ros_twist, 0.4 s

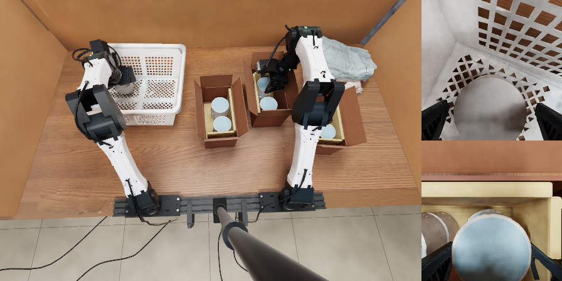R 473 -213 88, -3 39 -92, 100 2 -2, 72. L 530 415 50, 38 12 -92, 31 -95 0, 90. Camera -27 33 790, 34 -1 -94, -3 -100 0

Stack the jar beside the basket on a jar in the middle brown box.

right_twist: {linear: {x: 0.001, y: 0.000, z: 0.000}, angular: {x: 0.00, y: 0.00, z: 0.00}}
right_gripper: {position: 0.030}
left_twist: {linear: {x: 0.000, y: -0.001, z: -0.002}, angular: {x: 0.00, y: 0.00, z: 0.00}}
left_gripper: {position: 0.091}
